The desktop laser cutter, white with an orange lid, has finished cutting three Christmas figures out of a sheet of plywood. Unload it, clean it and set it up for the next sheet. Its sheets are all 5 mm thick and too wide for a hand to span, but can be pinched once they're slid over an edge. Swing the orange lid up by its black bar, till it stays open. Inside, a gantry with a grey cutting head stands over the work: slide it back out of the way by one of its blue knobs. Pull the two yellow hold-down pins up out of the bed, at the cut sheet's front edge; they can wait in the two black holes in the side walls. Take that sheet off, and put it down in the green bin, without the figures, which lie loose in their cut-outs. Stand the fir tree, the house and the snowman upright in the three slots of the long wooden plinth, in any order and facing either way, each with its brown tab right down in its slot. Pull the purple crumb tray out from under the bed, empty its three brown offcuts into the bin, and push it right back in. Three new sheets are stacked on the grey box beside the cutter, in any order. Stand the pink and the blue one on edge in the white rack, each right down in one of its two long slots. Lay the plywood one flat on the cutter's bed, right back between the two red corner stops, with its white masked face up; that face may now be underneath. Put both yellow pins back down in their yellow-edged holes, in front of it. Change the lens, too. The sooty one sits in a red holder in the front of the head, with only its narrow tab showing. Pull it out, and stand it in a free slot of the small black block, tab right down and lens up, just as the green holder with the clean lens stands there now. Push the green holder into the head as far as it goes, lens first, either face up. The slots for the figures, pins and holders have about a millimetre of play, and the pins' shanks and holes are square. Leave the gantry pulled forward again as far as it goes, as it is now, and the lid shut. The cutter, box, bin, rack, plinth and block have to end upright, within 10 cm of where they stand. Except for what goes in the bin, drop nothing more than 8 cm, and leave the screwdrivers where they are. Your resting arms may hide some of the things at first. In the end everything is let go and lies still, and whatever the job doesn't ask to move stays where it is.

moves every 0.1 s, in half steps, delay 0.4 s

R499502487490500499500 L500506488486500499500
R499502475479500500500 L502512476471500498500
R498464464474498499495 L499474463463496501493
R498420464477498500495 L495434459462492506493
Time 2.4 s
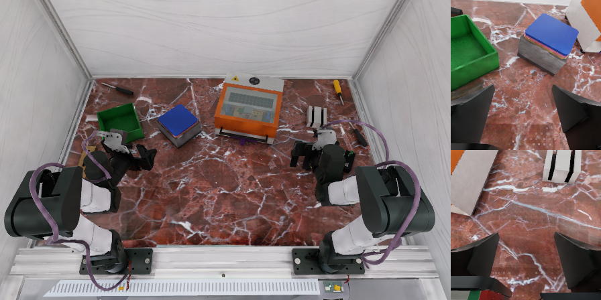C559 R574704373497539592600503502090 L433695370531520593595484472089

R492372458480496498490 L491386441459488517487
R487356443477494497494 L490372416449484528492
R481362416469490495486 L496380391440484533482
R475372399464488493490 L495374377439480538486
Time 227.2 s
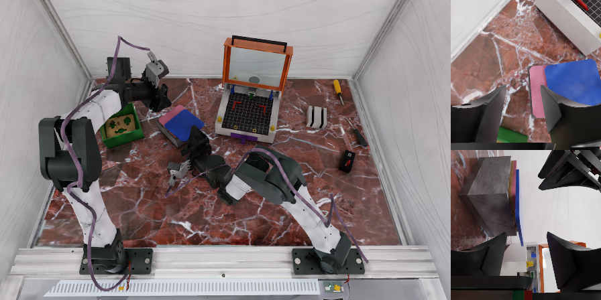C559 R473693382439497579503400498065 L451681412564552557563507423052

R497518502496498493500
R498518501496498493500
R498516501496498493500
R498514501494500494500
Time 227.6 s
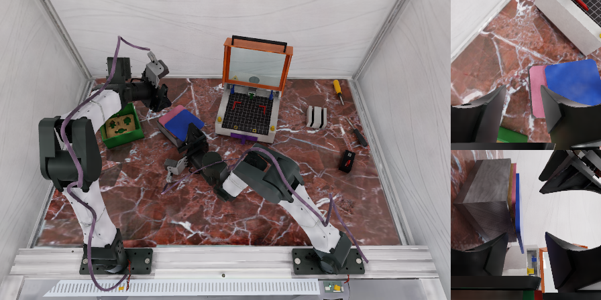C559 R471693385439496579503400497060 L451681412564552557563507423052

R497512499495500496500
R497508499
hold
hold
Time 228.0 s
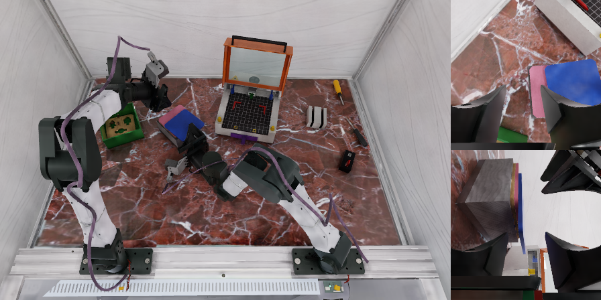C559 R471694386439497579502400498060 L451681412564552557563507423052

hold
hold
hold
R500496500
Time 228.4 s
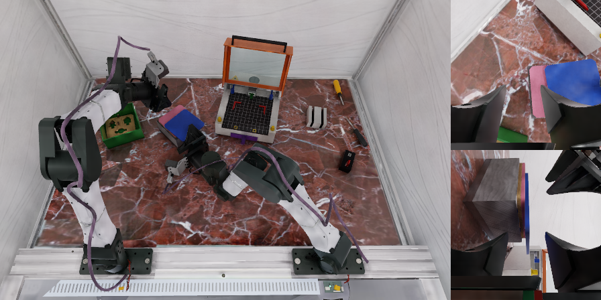C559 R471696386439500579499400500060 L451681412564552557563507423052

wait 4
R500496500500500500460 L489496485497492499500
R501496502500500500460 L477490469495484499500
R500496500500500500460 L456476429488472500500
R500496500500500500479 L437464393484460500500
R499496498500500500484 L418450360481450499500
L407448341479442500500
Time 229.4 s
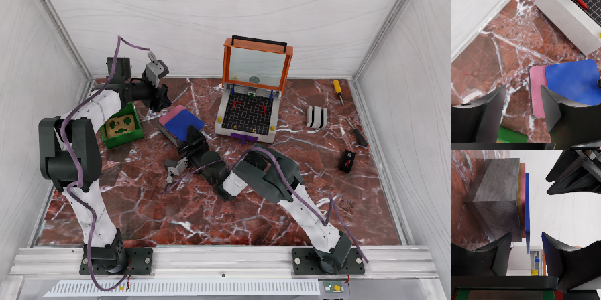C559 R471696386439500579499400500035 L451681412563552557564507423052

R503502501 L404454329476440498500
R503504501 L406464323473440497500
R502492499 L411474332472442496500
R501480497498500497496 L418482340472446496500
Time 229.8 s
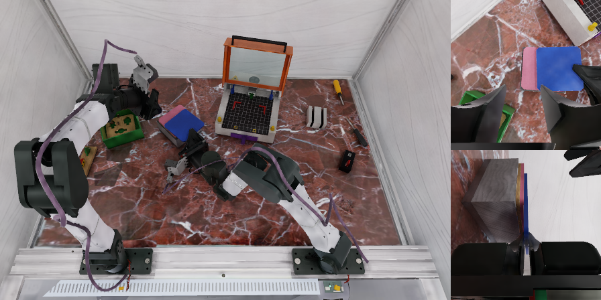C559 R471695386439500579500400499005 L443673396553555565575505434052

R501460497 L433494366474454495500
R501442497 L442502386475460494500
R502432496 L456512421480470493500
R504426495503500505496 L464510447485476495500
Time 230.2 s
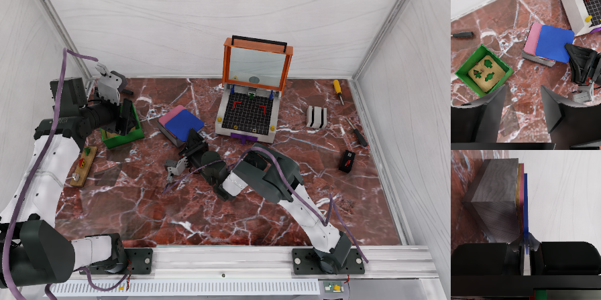C559 R471695386439500579500400499005 L429657371533556576590505457052

R507448496503500505496 L479512473488486495500
R509472495 L488512488491490496500
R509488495 L493510500494494497500
R508490493 L493508504496494498500
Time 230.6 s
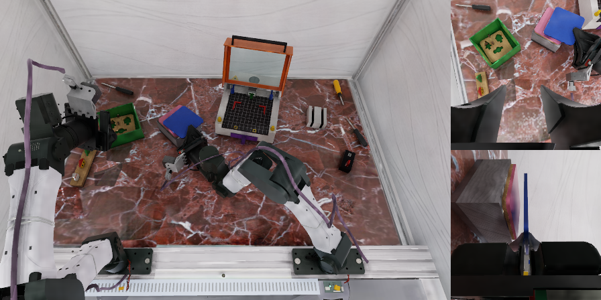C559 R470690386439502579498400501005 L421652355520558579596503474052

R508486493 L494506506496494498500
R506484494 L494506506496494498500
R507482496 L494504506
R503476498504500507496 L496504505
